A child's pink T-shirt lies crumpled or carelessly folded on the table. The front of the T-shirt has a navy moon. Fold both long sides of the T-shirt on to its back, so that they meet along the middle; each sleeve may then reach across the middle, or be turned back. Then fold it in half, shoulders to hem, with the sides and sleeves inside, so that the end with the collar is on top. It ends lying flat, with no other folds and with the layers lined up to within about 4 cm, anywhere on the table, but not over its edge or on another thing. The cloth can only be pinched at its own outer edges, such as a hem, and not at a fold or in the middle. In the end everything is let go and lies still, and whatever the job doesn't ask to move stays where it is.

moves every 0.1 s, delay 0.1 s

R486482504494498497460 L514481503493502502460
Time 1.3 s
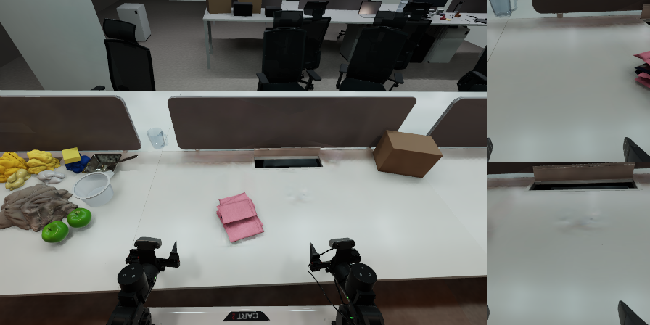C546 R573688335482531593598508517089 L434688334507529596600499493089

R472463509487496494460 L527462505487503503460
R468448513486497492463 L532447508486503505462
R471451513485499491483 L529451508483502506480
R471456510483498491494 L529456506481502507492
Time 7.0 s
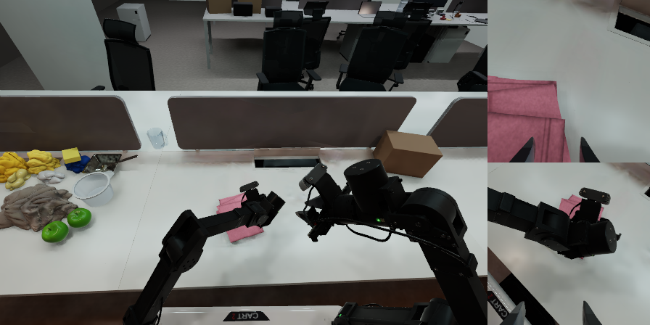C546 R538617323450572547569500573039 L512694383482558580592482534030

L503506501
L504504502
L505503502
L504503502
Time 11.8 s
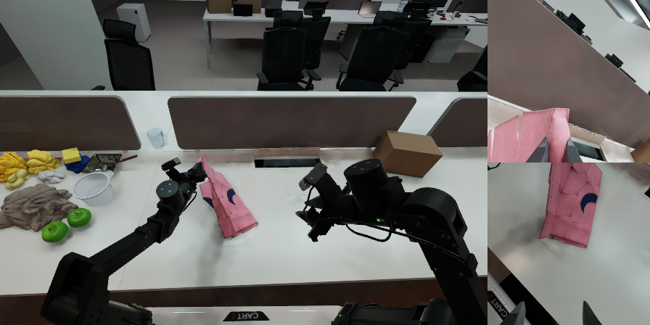C546 R538617323450572547569500573039 L462642385529496596572435475013

L467449498506519485490
L468448497504520486490
L470450497502521487490
L470452498501522488490
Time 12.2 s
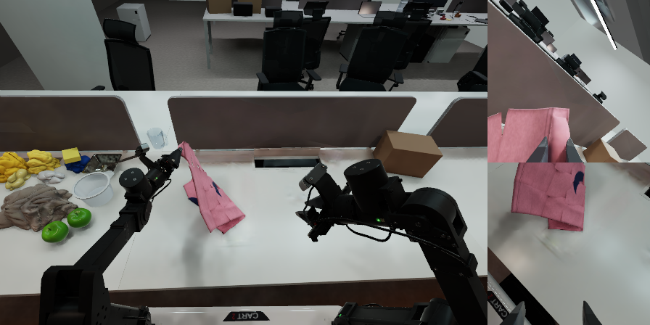C546 R538617323450572547569500573039 L448625386546484587551425459012

L472454498501522489490
L473451496501522490490
L476445495501522491490
L477442495500521491490
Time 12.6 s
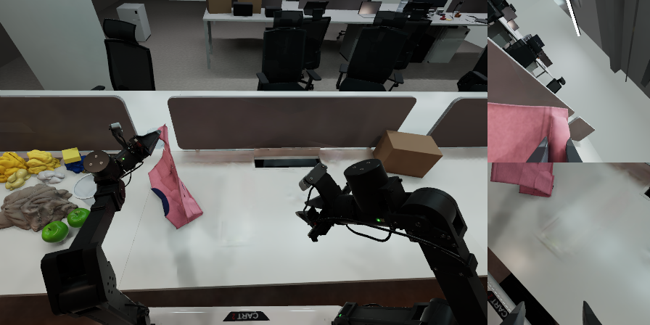C546 R538617323450572547569500573039 L435608387563476574527418450012

L481440494500519492490
L484439494499517492490
L489439495499514493490
L492442496498511493490
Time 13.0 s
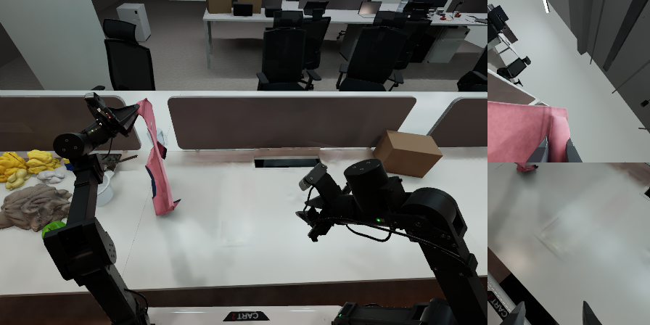C546 R538617323450572547569500573039 L426586388576469558507416446012

L496465497497507495490
L498487498497503497490
hold
L499498500
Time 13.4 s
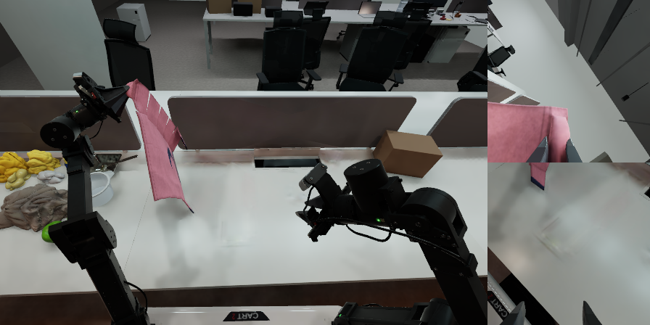C546 R538617323450572547569500573039 L425574387579467552499415447012

L499497499
L499496499
L499497499
L499497499
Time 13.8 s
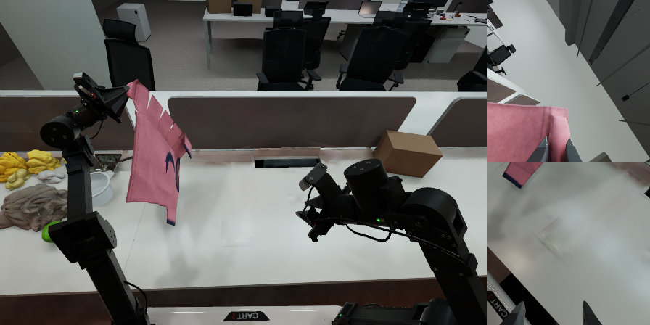C546 R538617323450572547569500573039 L425575387579468552499414448012

L499498499
L499498499
hold
hold
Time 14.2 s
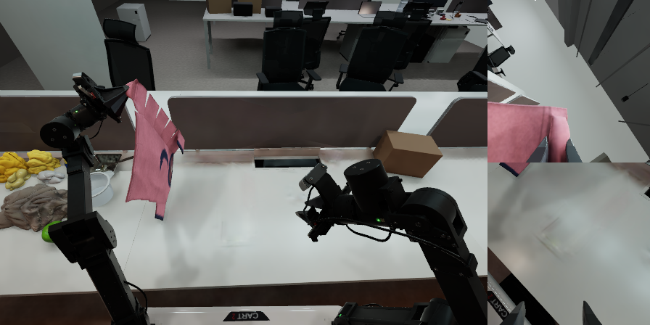C546 R538617323450572547569500573039 L425574387579467552499415448012

hold
hold
hold
hold
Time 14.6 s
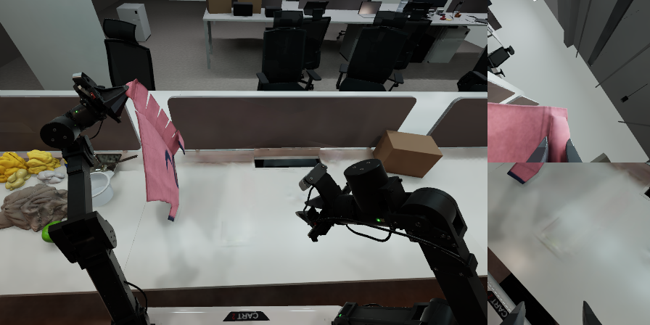C546 R538617323450572547569500573039 L425574387578467552499415448012

hold
hold
hold
hold
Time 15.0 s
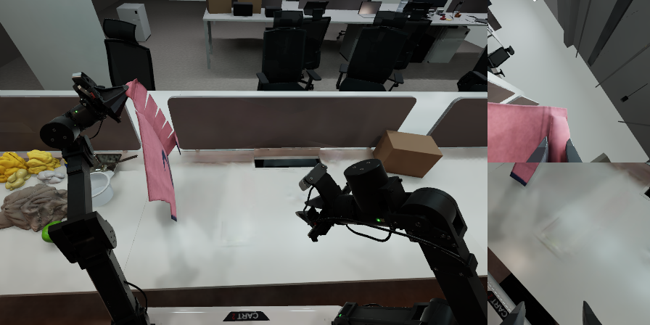C546 R538617323450572547569500573039 L425574387578467552499415447012

hold
hold
hold
L515504499500498500490
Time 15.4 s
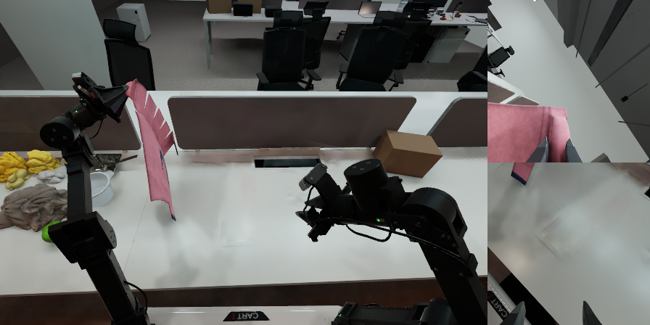C546 R538617323450572547569500573039 L425574387578467552499415447012

L529509498500497500490
L538510497502497501490
L536513498502496502490
L534516500501495502490
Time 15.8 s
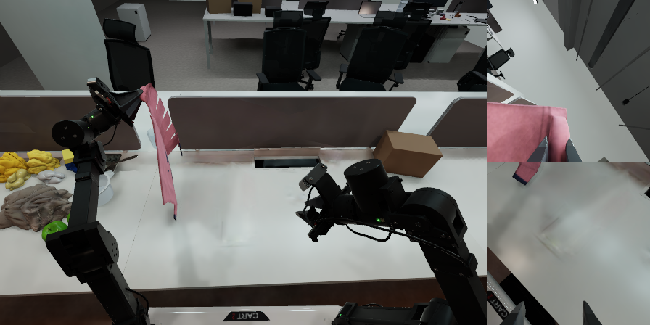C546 R538617323450572547569500573039 L435577385577466554499415448012

L534517500501495502490
L534518499502495503490
L533520499502495504490
L533520499502496504490
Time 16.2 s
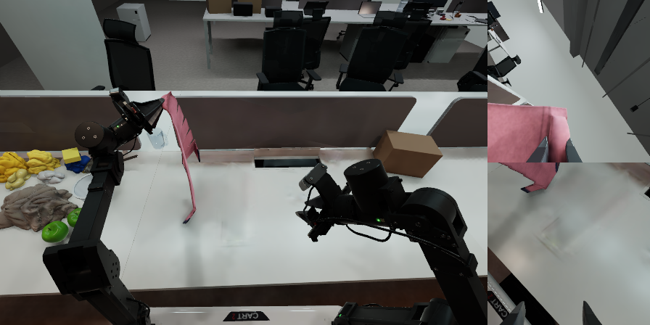C546 R538617323450572547569500573039 L448583385573467559503415448012

L533522498502497505490
L532524497502497505490
L532524497502498505490
L531525497503499505490
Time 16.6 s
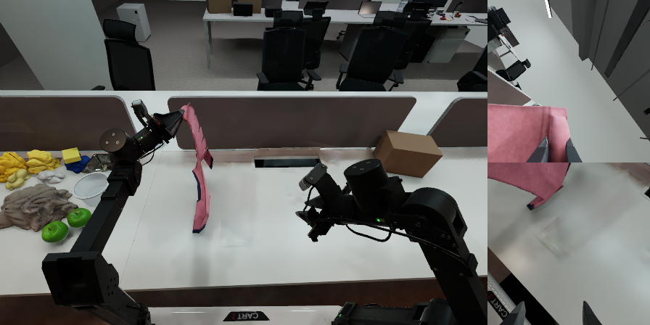C546 R538617323450572547569500573039 L460592385571470563509415449012

L529528496503500506490
L528528495503500506490
L528526494503500506490
L528525494503501506490
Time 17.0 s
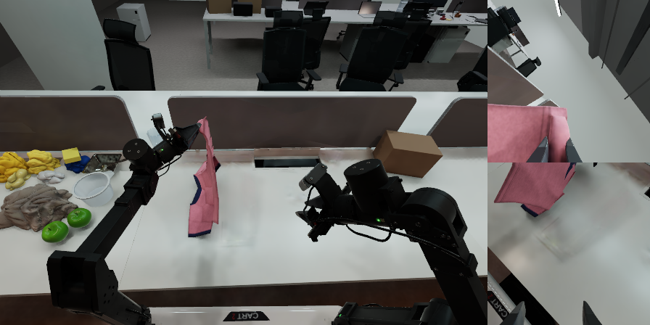C546 R538617323450572547569500573039 L470603385571474565515415450012

L527525494503501506490
L528526494504502505490
L529526494504502505490
L529526495503502505490
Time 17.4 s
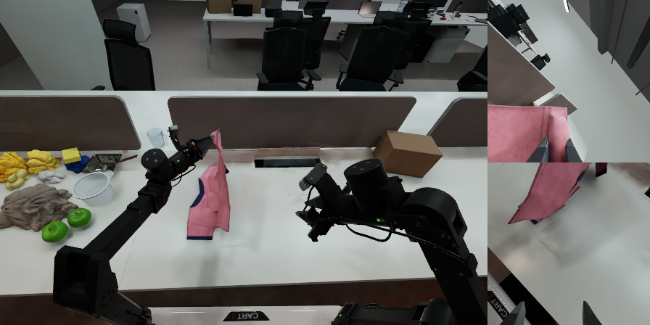C546 R538617323450572547569500573039 L480614384572479566521416451012

L529527496502503505490
L529528495502503505490
L530527495502503505490
L530527495502503505490
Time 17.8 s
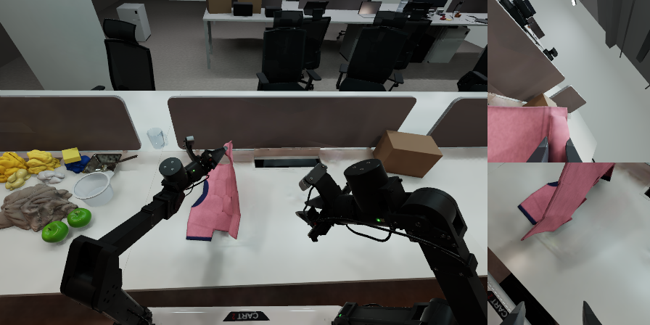C546 R538617323450572547569500573039 L489625384573484567525416452012

L530527495502503505490
L529528494502503505490
L529528494502504505490
L530528494502504505490
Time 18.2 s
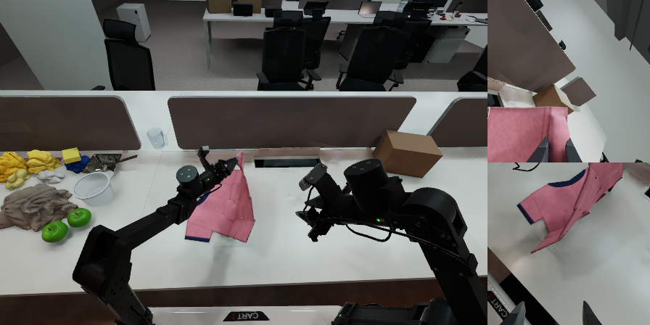C546 R538617323450572547569500573039 L499636384574489567530417453012

L530528494501503505490
L530528494501503505490
L529528494501504505490
L528528494500504505490
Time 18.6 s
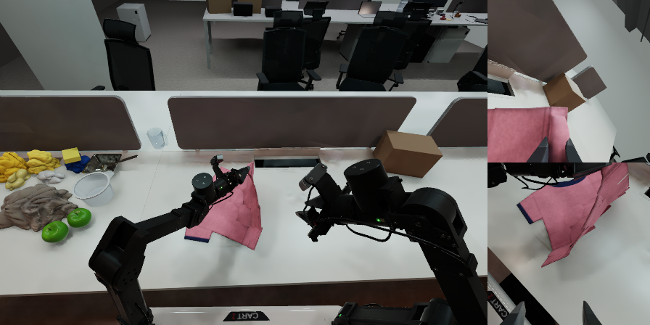C546 R538617323450572547569500573039 L509648383574495567536419454012

L529527494500504506490
L530526494500504506490
L530527494500504507490
L530530494499504508490
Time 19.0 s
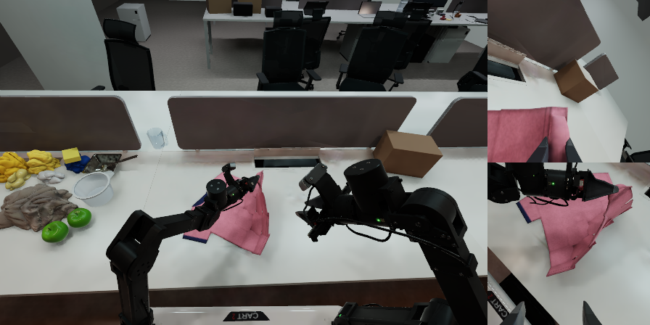C546 R538617323450572547569500573039 L518659383575502566541420456012

L529531494498504508490
L529532494497504508490
L529532493497504510490
L528533493498503512490
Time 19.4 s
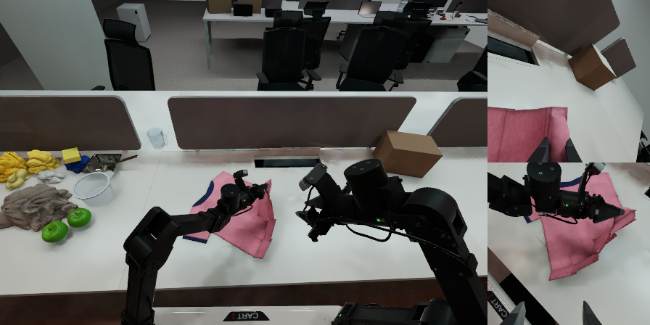C546 R538617323450572547569500573039 L527670383574513566549423459012

L528534493498503512490
L527536493497502514490
L526536493497502515490
L525536493497501515490
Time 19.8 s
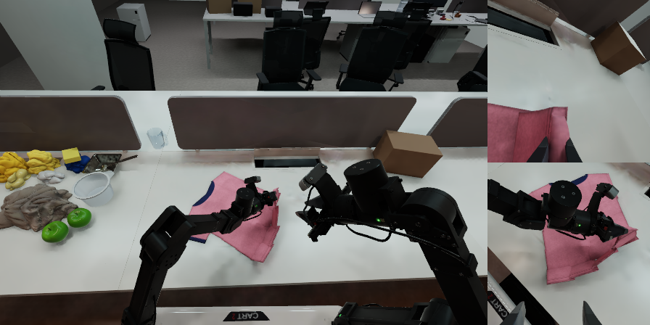C546 R538617323450572547569500573039 L536682382570527566562430463012

L524537493497500514490
L523539493496500515490
L522537493496499514490
L521537493496498514490
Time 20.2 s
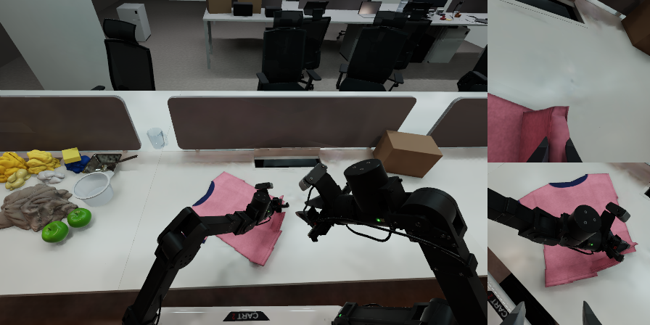C546 R538617323450572547569500573039 L543694382561542567575441469012

L516530493497499511490
L511526493497500509490
L509517495498501505521
L511510496498502503522
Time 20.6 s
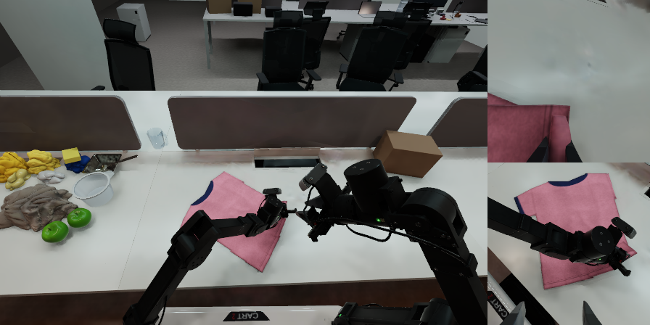C546 R538617323450572547569500573039 L548703381552550569583450474014

L513504494499503501517
L515501493499504500500
L505481486499505505505
L494461479499507510505
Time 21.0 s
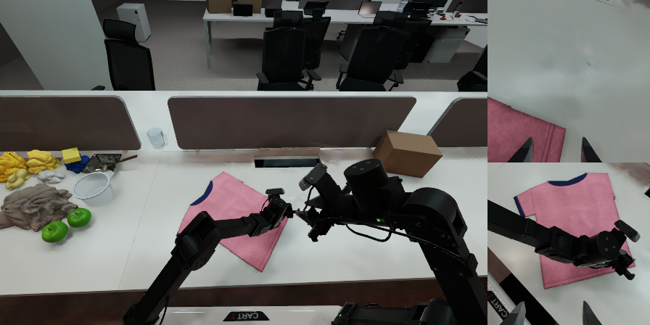C546 R538617323450572547569500573039 L550703381550552569584453474033

L484446475500508513500
L479446474501508513500
L477461474499508514500
L477469475498508513500
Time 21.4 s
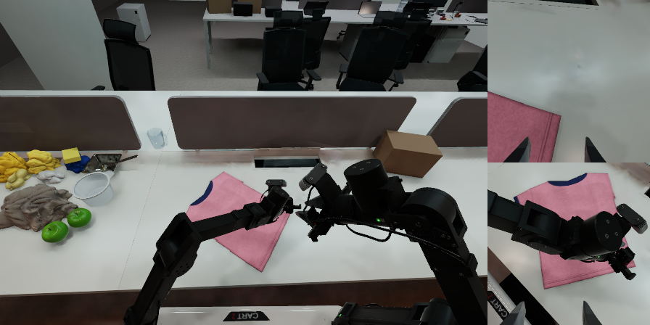C546 R538617323450572547569500573039 L543682374546558567589465469037

L475470475498508512500
L472465475498508512500
L469463475498508512500
L466465475498508512500
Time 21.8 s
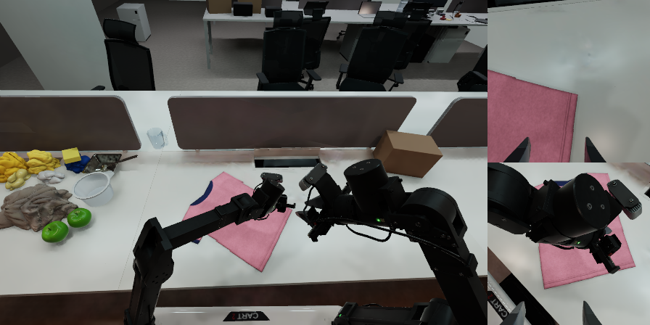C546 R538617323450572547569500573039 L532668366540566564591479464037

L464467475497508511500
L462469477497507510500
L460471477496507510500
L460473477496507509500
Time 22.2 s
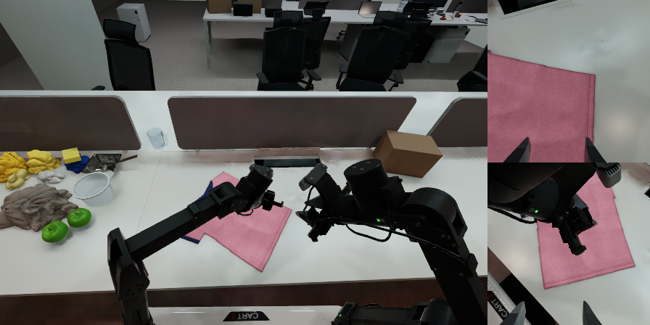C546 R538617323450572547569500573039 L517653358535571561591490460037

L459475476495507509500
L459476476495507508500
L463481478494506506500
L469486481494505505500
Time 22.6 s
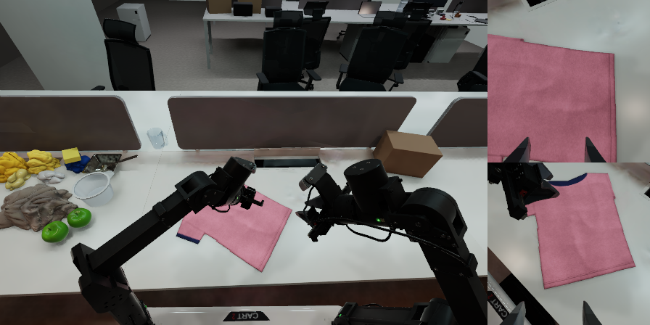C546 R538617323450572547569500573039 L500641351529576558590498456037

L475490483494504504500
L486495487495504502500
L489496489496504501500
L490497489496503500500
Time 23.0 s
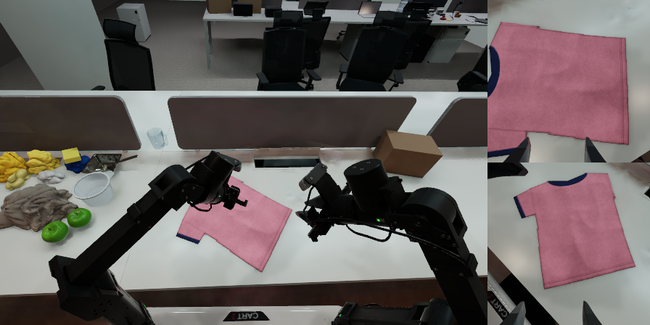C546 R538617323450572547569500573039 L490635346526579555590502456037

L490496489496503500500
L493497491496503500500
L496499492496503500500
L498500493496503500500
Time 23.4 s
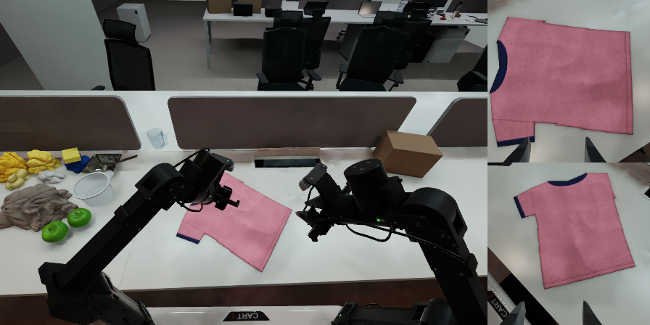C546 R538617323450572547569500573039 L485633344525580554590502456037

L499500493496503499500
L499500493497503499500
L499500493497503499500
L499500493497503499500
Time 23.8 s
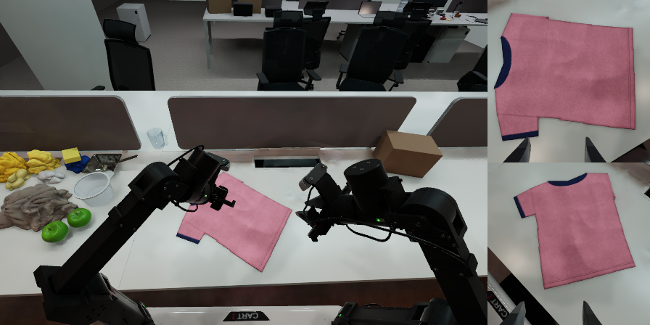C546 R538617323450572547569500573039 L482632343524581554590503456037

L502502495496503499500
L505502495497503499500
L506503496497503499500
L506504497497503499500
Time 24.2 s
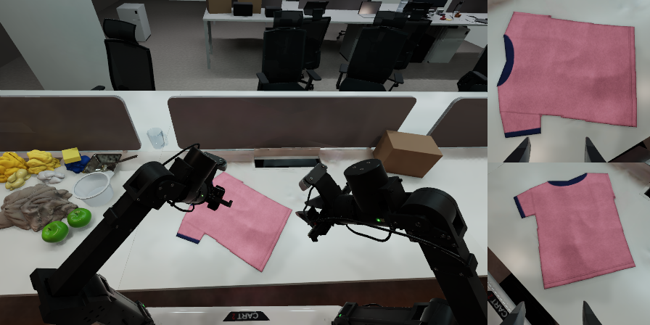C546 R538617323450572547569500573039 L480631342524581554590503456037

L506504496497503499500
L506504496497503499500
L505503497497503499500
L503502498
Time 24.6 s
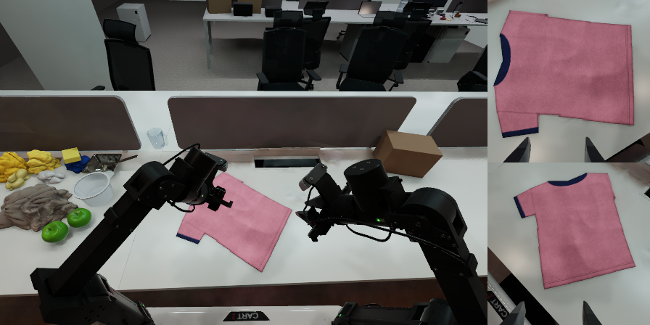C546 R538617323450572547569500573039 L481631342525582552589501455037

L502501499
hold
hold
L496498499
L493497498500499500500
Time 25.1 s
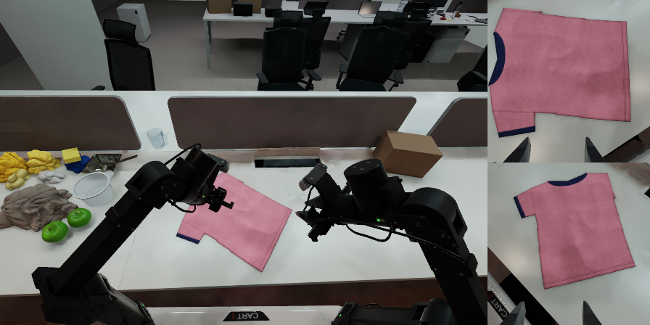C546 R538617323450572547569500573039 L482632341527582550588500453037

L492496497
L492495497
L491496497499499501500
L492497497
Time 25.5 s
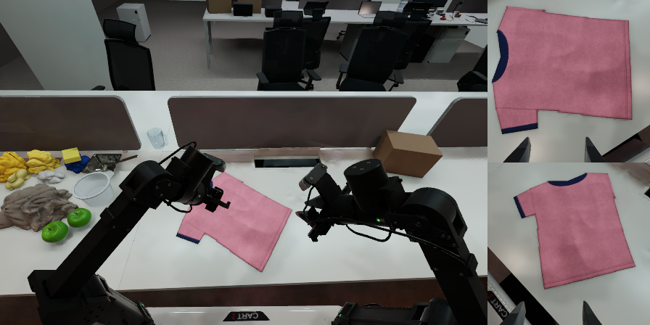C546 R538617323450572547569500573039 L480631341526582550589500454037

L493498497
L496500498
L498499499
hold
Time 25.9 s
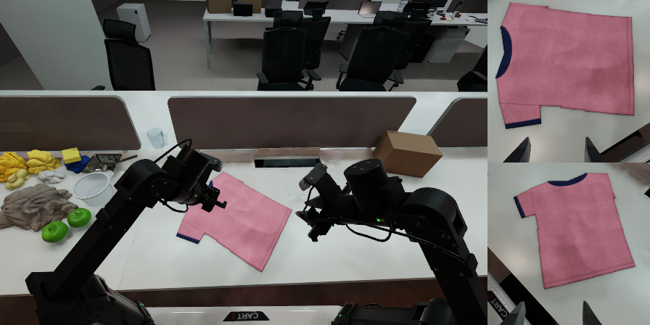C546 R538617323450572547569500573039 L478630340525583550589501454037

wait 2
R490511505500498499500 L499499486
R481522510500497499500 L500499472
R476526513500497498500 L499500466
R476524514501497499500 L497501481
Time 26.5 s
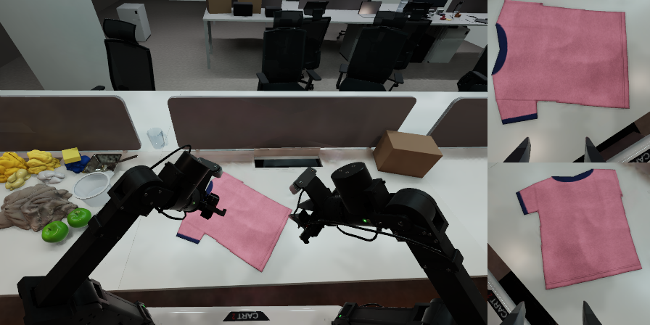C546 R534623324450574544566500575039 L478629333526583549588500452037

R476524514 L497502495
R476524514501498500500 L499502501
R476524514500498500500 L499501501
R476525514
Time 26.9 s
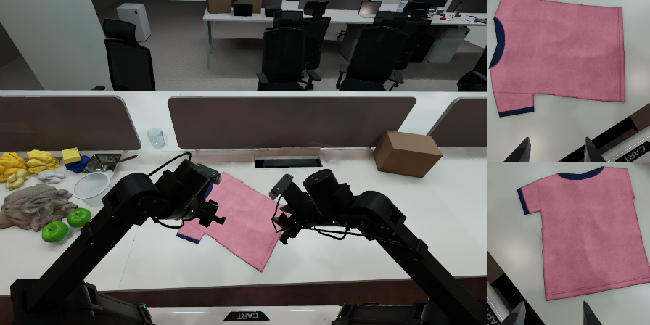C546 R525634329449575542563499578039 L478629330526583550588500453037

R476525513500498500500
R476525513500499500500
R476526513500499500500
R477526513499499500500
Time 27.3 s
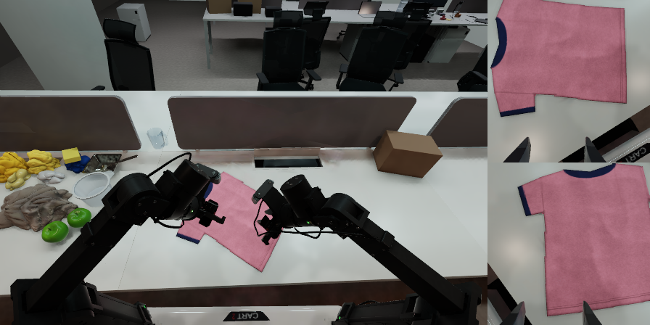C546 R516645333450577539561499580039 L478629330525583550589501454037

R477526513
R477526512499499500500
R477526512
R478527512499499501500
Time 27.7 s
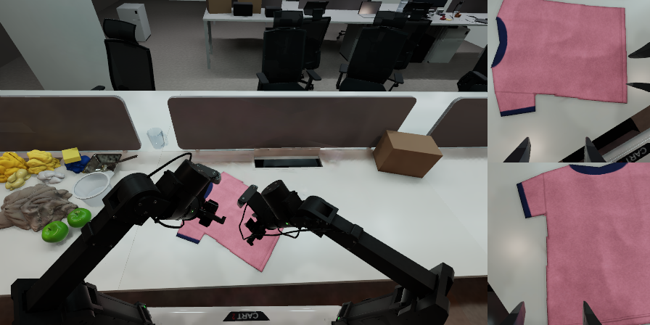C546 R507656337450578537559500581039 L478629330525583550589501454037

R478527512498499501500
R478527511
R477527511498499501500
R477527511
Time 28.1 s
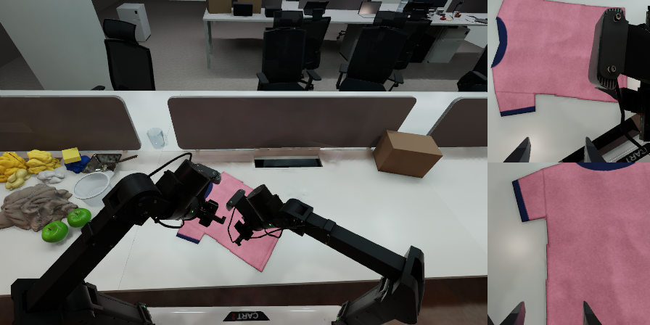C546 R499668341451580535558501581039 L478629330525583550589501454037

R478527511498499501500
R478527510
R477528510498499501500
R478527510498499501500
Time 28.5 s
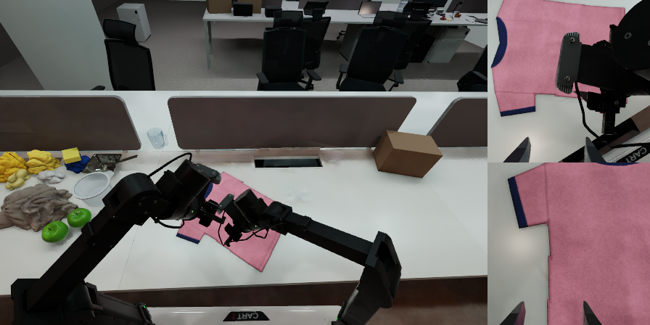C546 R491680344451581532557502582039 L478629330525583550589501454037

R478527510497499501500
R477525511
R477525510498499501500
R480524509
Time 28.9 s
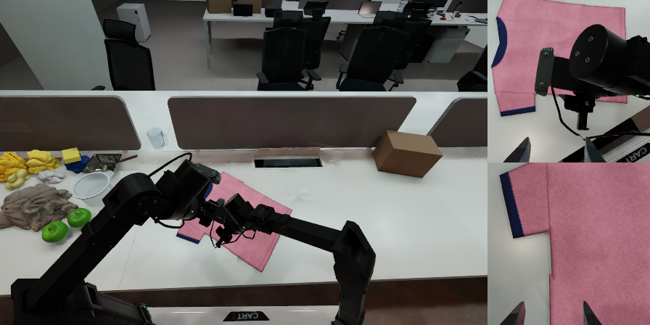C546 R483692348452583529557505582039 L478629330525583550589501454037

R483520508498499501500
R486516507
R488512505
R491509504
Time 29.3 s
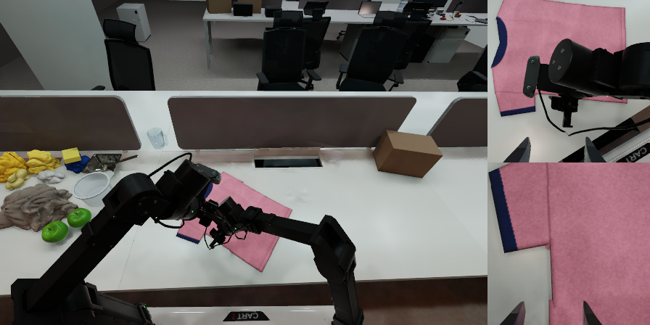C546 R478701350452584526556506583039 L478629330525583550589501454037

R492506503499500502500
R493504503
R494504503
R495504503
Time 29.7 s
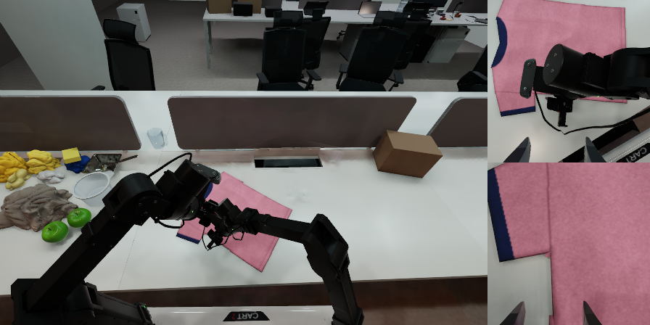C546 R475705351451583525556507583039 L478629330525583550589501454037

R495504503
R495504502499500501500
R496502502
R497499501
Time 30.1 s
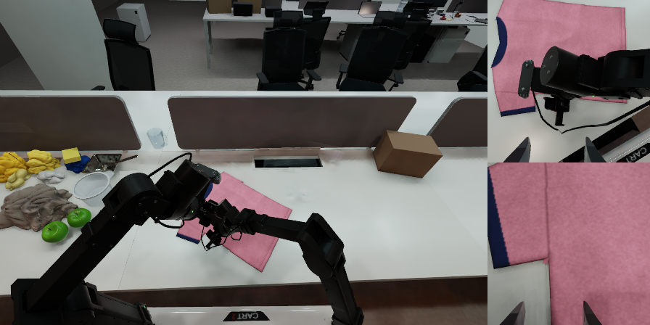C546 R474708352451584525555508583039 L478629330525583550589501454037

R498498501
R499497501
R499498500
R499498500
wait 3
R501501499
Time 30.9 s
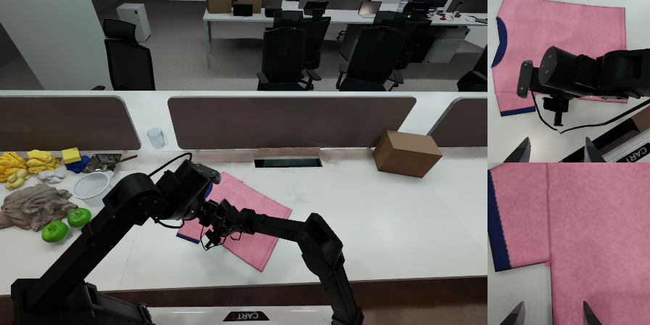C546 R473708352451583525555508583039 L478629330525583550589501454037

R502504498
R503506496
R502504497
R501503497
R501503497
